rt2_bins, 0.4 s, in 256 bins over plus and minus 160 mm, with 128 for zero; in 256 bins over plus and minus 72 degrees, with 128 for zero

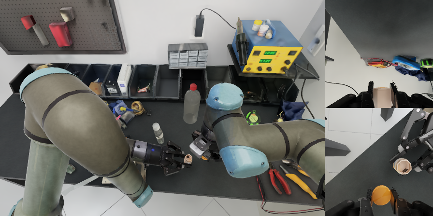R 339 -106 173, 0 0 -100, 67 74 0, 32. L 329 -41 124, 0 -95 -31, 100 1 0, 30. Camera 77 -3 761, 63 10 -77, 9 -99 -6

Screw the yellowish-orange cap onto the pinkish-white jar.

0 130 157 146 128 128 124 255 128 128 128 128 128 128 255
